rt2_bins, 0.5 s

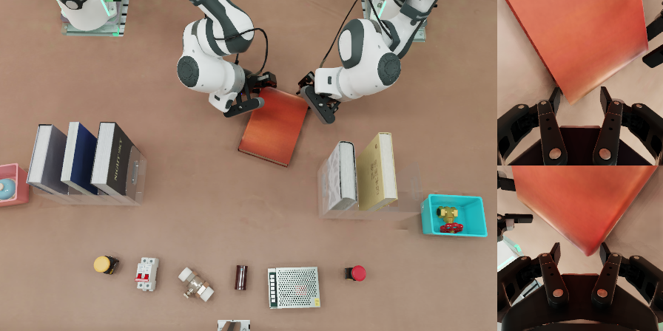R 281 81 39, -32 56 -76, 1 -80 -59, 60. L 316 204 31, -25 -41 -88, -62 -63 47, 56. Camera 868 37 1045, -31 -1 -95, -2 100 0

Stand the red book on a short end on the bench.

0 123 122 145 129 132 128 83 130 129 144 131 135 130 93
